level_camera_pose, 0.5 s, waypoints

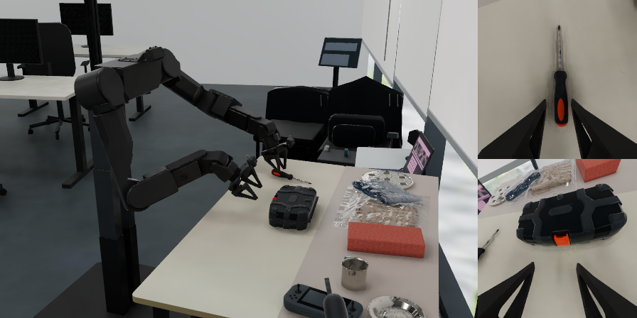R 62 740 1698, 78 62 -5, -26 26 -93, 66. L 172 774 2016, 35 90 -26, -61 1 -79, 40. Camera 813, 0 34 94, 100 0 0
R516685675578562495474526407066 L543693754535590474439501421040

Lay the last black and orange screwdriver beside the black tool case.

R516685675579562495473526407066 L542699754533591474439500421041
